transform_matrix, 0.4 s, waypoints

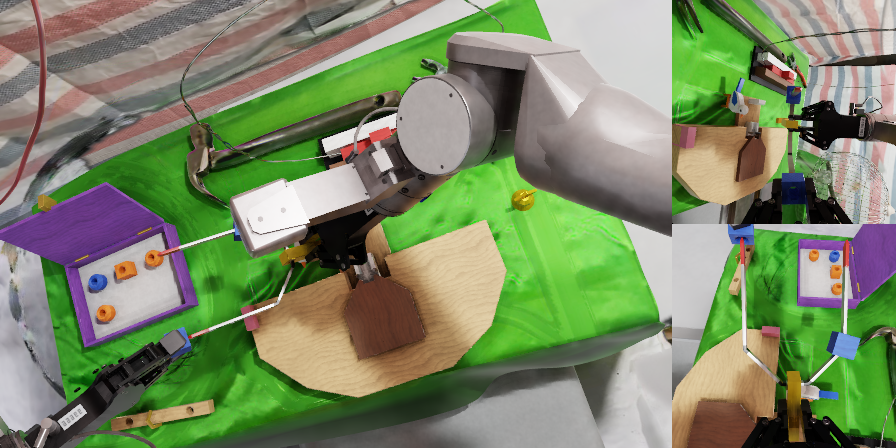R 387 25 137, -7 69 -72, 99 11 0, 11. L 325 167 214, 41 -77 -49, 16 -47 87, 20. Camera 278 -105 713, 21 16 -96, -29 -93 -22
right matrix: -0.079 0.994 -0.072 0.387 0.719 0.107 0.686 0.025 0.690 0.002 -0.724 0.137; gripper: 0.011
left matrix: 0.900 0.161 0.406 0.325 0.431 -0.473 -0.768 0.167 0.068 0.866 -0.495 0.214; gripper: 0.020

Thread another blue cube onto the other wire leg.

right matrix: -0.078 0.994 -0.072 0.387 0.719 0.106 0.687 0.025 0.690 0.002 -0.724 0.137; gripper: 0.000
left matrix: 0.899 0.162 0.406 0.326 0.432 -0.471 -0.769 0.158 0.067 0.867 -0.494 0.210; gripper: 0.000
